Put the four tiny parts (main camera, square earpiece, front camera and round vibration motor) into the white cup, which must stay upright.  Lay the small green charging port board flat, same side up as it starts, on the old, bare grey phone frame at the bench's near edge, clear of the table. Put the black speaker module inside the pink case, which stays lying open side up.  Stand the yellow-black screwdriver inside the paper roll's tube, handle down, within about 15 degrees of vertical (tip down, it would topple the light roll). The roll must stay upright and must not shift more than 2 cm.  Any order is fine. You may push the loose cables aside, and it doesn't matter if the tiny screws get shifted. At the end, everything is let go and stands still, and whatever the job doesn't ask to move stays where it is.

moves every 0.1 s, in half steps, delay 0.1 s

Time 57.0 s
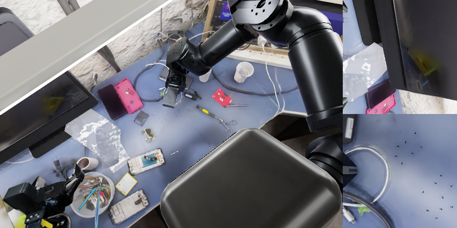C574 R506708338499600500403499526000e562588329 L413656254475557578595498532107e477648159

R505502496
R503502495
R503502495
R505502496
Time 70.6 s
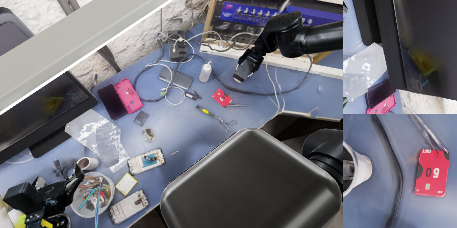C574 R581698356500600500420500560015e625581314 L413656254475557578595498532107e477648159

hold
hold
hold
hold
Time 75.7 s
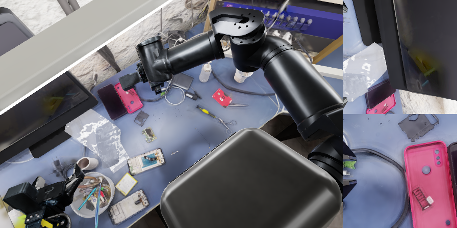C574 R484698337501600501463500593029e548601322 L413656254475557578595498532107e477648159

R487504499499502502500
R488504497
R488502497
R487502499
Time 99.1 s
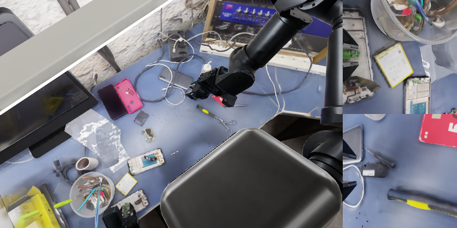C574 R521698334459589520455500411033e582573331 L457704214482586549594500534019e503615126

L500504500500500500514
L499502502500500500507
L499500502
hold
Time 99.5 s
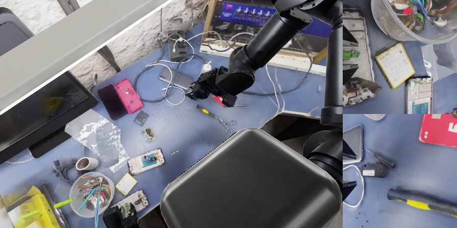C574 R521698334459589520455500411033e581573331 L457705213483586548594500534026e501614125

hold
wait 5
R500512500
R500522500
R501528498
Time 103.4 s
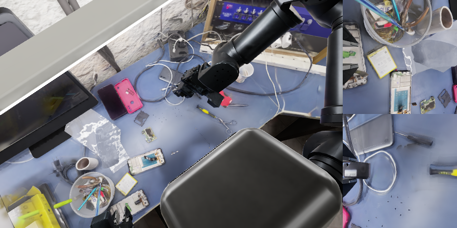C574 R501689332461589523450500414024e576574331 L458678215483585549594498535026e500604121

R451500491500504500490 L492486490497504505500
R438502494500508500490 L497500493
R421498491501506503490 L500502496
R450500493 L500502496
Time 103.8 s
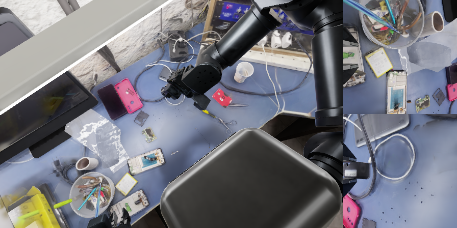C574 R491689331462589525446500416024e568576331 L457677214482585549594500534026e495599118

R450500493500504500490 Le477490495
R438502494500508500490 Le475490494
R422498489502506501490
R451500491
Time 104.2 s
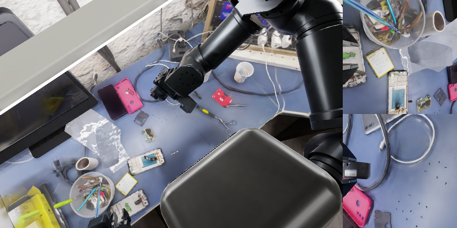C574 R478689330463589527442500419024e558579329 L457677214482586549594500534026e492598118

R450500493500502500490e470522491
R440502493498506499490e461528487 Le477492495
R422500489499508502490 Le473490495
R450502490
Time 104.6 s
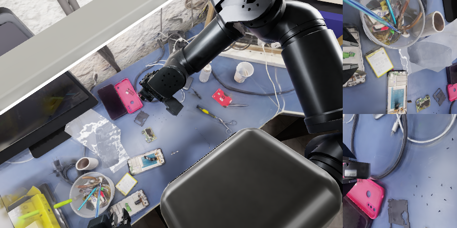C574 R466689329464589528438500421024e549583326 L457677214482586549594500534026e491597117

R451510491499502502490
R442520494
R431520490500502500490 Le474492496
R457514490e476540482 Le470490495
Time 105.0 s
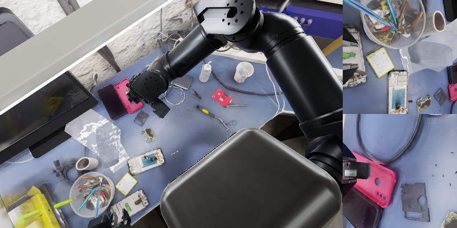C574 R455692328465589529437501422024e542588322 L457677214482585549594500534026e489596117

R479528492e495548490
R493544496
R496546495
R493536496 Le473490497
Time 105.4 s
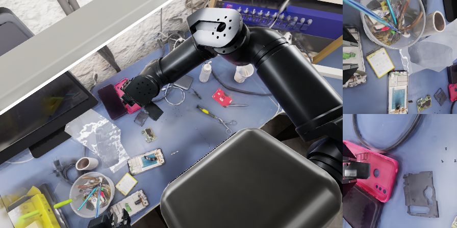C574 R453699327465589529437500423024e539596319 L457677214482585549594500534026e486595117

R497530498e501538491 Le469488497
R497524498e505536492
R499522497
R498514499
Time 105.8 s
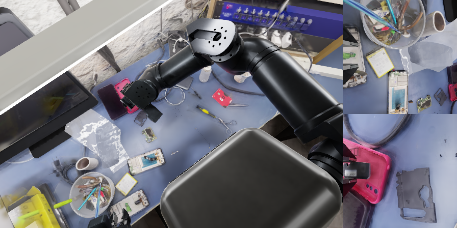C574 R452703327465589529437500423024e538600317 L457677214482586549594500534026e484593116

R498510496 Le475490498
R499510497 Le471488498
R500512500e508524495
R500510500e511524497
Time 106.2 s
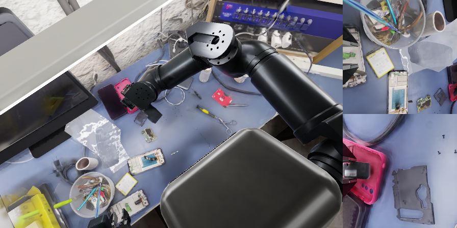C574 R452704327465589529438501422024e538602316 L457677214482586549594500534026e481592116

R503510499
R503508499 Le474490500
R502504501500502500514 Le474490500
R500502500500500500507
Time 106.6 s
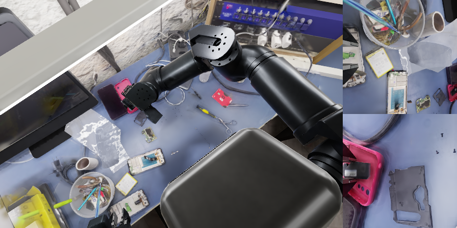C574 R452706327465589529437500423025e539605316 L457677214482586549594500534026e480591116

hold
hold
hold
hold
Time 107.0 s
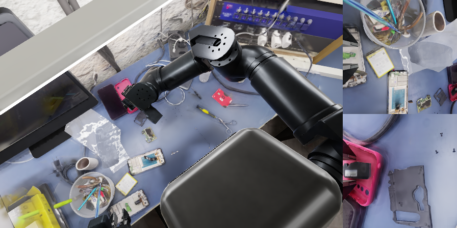C574 R452706327465589529437500423031e539605316 L457677214482586549594500534026e479591116

hold
hold
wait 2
R500484500
R500468500
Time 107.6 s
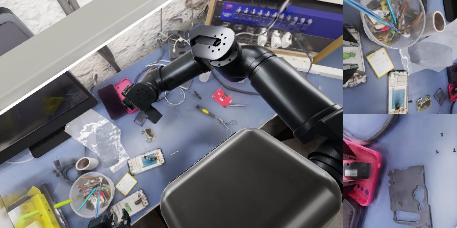C574 R452705327465589529437500422031e540604317 L457677214482586549594500534026e479590116

R512452500
R527446498
R548462495499500502494e563488535
R563480490497500501494e570498532
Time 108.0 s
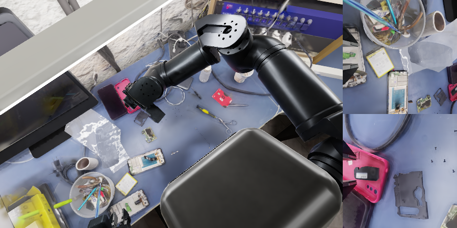C574 R457696326465589529437501422029e546600321 L457677214482586549594500534026e479590116

R572494484497500498495
R569494484
R571494485497498498500
R571494488
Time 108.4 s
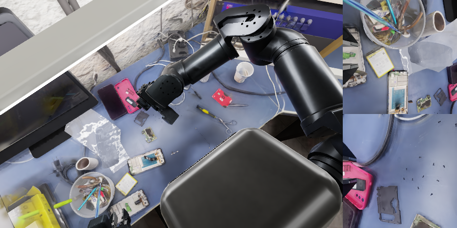C574 R472696322466590527438500421025e559599326 L457677214482586549594500534026e479590116

R571492488
R572494486498500499500
R572494486498498496500
R573492489
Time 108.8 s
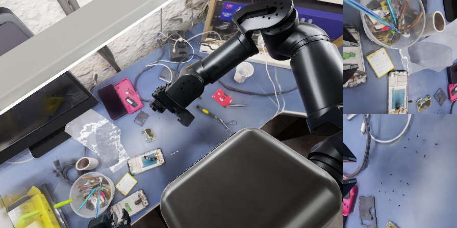C574 R486695320467591525439500421025e572597329 L457677214482586549594500534026e479590116

R572492486498498499500e572498502
R572494486e572500498
R573496485497500498500
R574496483496500495500
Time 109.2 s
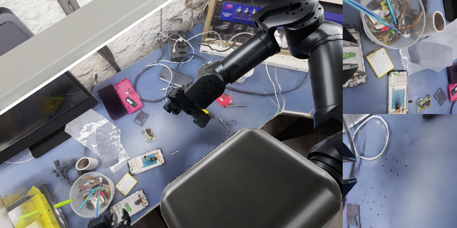C574 R502693316468592524441500420025e587596329 L457677214482586549594500534026e479590116

R573494485
R571492488498498499500
R573494485
R572492486498500496500
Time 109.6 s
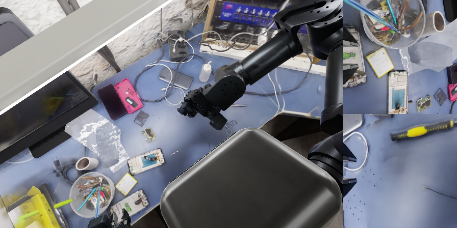C574 R515692314469592523442500419025e598594327 L457677214482586549594500534026e479590116

R572492484
R570492487e576492470
R573494485497500498500
R574496483
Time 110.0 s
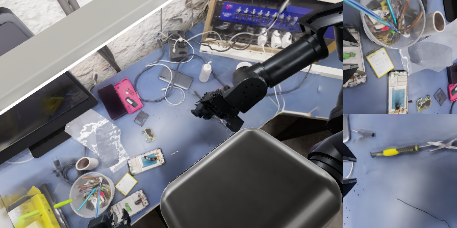C574 R530691311470593521443500418025e612592321 L457677214482586549594500534026e479590116

R571494485498500499500
R563494485498500499500
R541496491
R528510494
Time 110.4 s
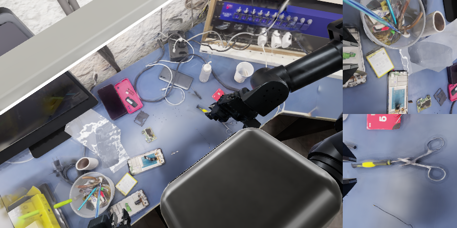C574 R542691308471593520443500418025e623590315 L457677214482586549594500534026e479590116

R520520494498500499500
R521524492
R515518498
R514516497
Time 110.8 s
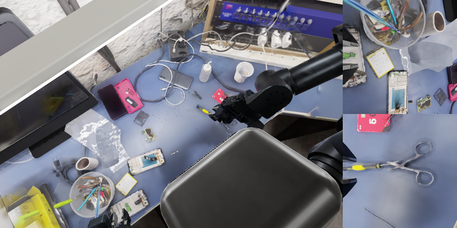C574 R545695307471594519444500417025e625590313 L457677214482586549594500534026e479590116

R513514499
R511510497
R508508498
R508510498
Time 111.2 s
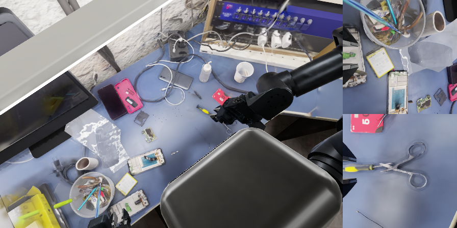C574 R547697307471594519444500417025e626591313 L457677214482586549594500534026e479590116

R508510498
R508508498
R506504499
hold
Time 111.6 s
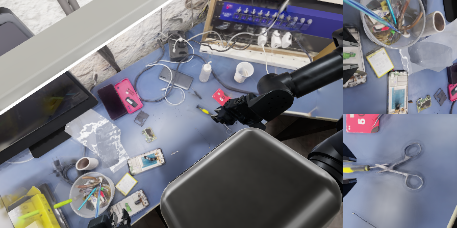C574 R548698307471594519444500417025e626591313 L457677214482586549594500534026e479590116

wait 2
R503512499
R503522499
R507528497
R505524496
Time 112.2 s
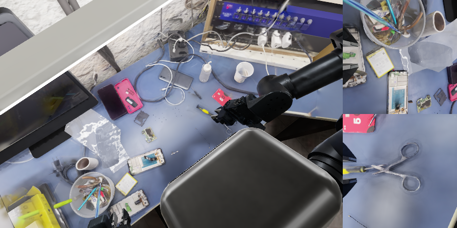C574 R548702307471594520443500418025e625592313 L457677214482586549594500534026e479590116

R505520496
R502516497
R502514497
R501512498
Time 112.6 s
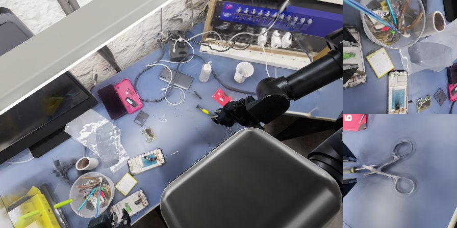C574 R549705307471594519443500418025e623593314 L457677214482586549594500534026e479590116

R501512498
R498508499
R499508497
R498508499
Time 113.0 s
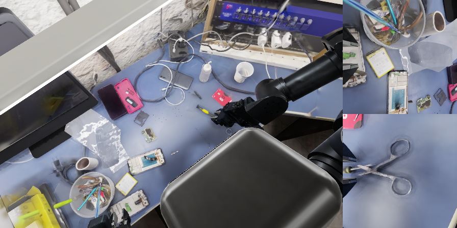C574 R549707307471594519443500418025e622594315 L457677214482586549594500534026e479590116

R501506498
hold
R500502500500500500476
R500500500500500500476
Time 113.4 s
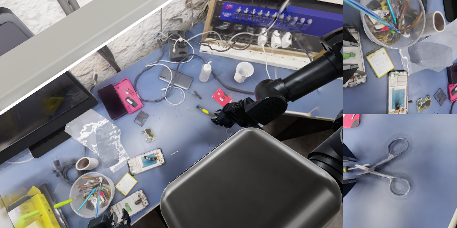C574 R549707307471594520443500418013e622595315 L457677214482586549594500534026e479590116

R499500497500498500486
R501502498500498500490
R501502498500500500490
R501502498500500500490
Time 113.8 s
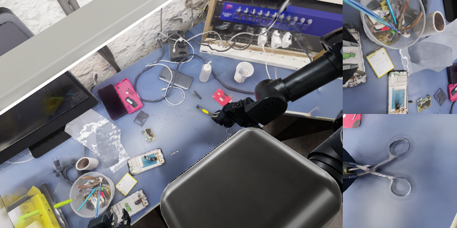C574 R549707307471594520443500418011e622595315 L457677214482586549594500534026e479590116

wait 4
R497496501504500505490
R493492503509500513490
R486492508505500508490
R479496511
R462492526
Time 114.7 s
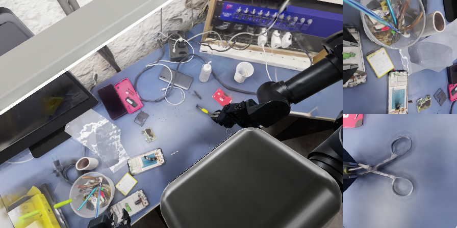C574 R546707308467592522443500418011e621595315 L457677214482586549594500534026e479590116

R459492531
R462472523
R467454515
R461436509500506500490
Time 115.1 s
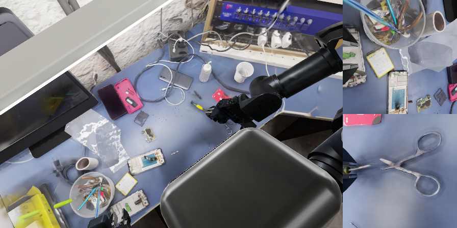C574 R541703311468592522443500418011e618594318 L457677214482586549594500534026e479590116

R459428509498512496490
R448432503493518493490
R443438497489524488490
R435448490487524487490
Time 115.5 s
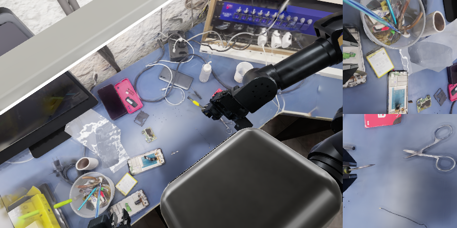C574 R533690310482597518429500429011e611592322 L457677214482586549594500534026e479590116

R433454486487524487490e434512530
R436460486487526487490e435516525
R437466477483528489490
R438468475480528490490
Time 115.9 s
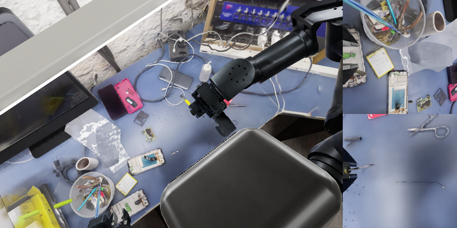C574 R523683306494599509417500444011e600593326 L457677214482586549594500534026e479590116

R438468478480526490490
R437466480482526491490
R437466480482528491490
R438466478481528493490
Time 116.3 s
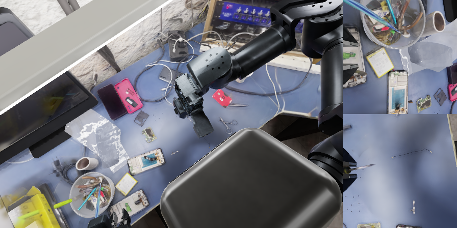C574 R510676300504600492406501465011e587595329 L457677214482586549594500534026e479590116

R438468478480528494490
R439470476479528496490e459522498
R439470476479528496490e463526496
R440472472476528497490
